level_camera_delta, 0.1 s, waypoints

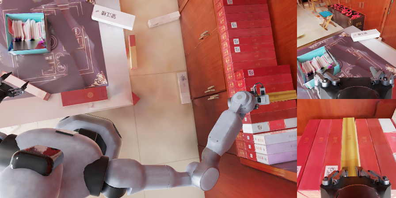R 754 1133 110, 70 71 9, 13 0 -99, 20. L -448 1212 211, 37 61 70, 89 -1 -46, 90. Camera 1573, 15 98 9, 99 -15 0

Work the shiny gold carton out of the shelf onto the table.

R494503500500499500500
